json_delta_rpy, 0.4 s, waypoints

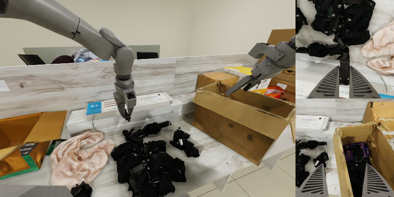R 298 -405 350, 45 20 -87, 39 -92 -1, 118. L 299 150 209, 26 8 -96, -47 88 -5, 26. Base. Camera -241 24 586, 89 1 -46, 1 -100 0

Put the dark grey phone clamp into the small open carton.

{"right": {"position": {"x": -16.9, "y": 43.5, "z": -2.6}, "rotation": {"roll": 0.0, "pitch": -1.3, "yaw": 3.3}, "grip": 1.00}, "left": {"position": {"x": -4.7, "y": 40.1, "z": 8.8}, "rotation": {"roll": 0.5, "pitch": -0.4, "yaw": -1.6}, "grip": 0.00}, "base": {"forward": 0.0, "left": 0.1, "turn_left": 0.0}}
